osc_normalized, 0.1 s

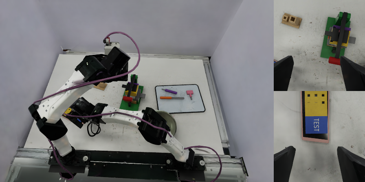R 206 257 99, 35 65 -67, 89 -46 1, 70. L 325 69 329, 76 4 -65, 2 -100 -4, 78. Camera -152 -48 935, 54 1 -84, 3 -100 1

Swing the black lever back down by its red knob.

[-0.001, 0.001, -0.002, 0.000, 0.000, 0.000, -0.56, 0.000, 0.000, 0.000, 0.000, 0.000, 0.000, -0.71]
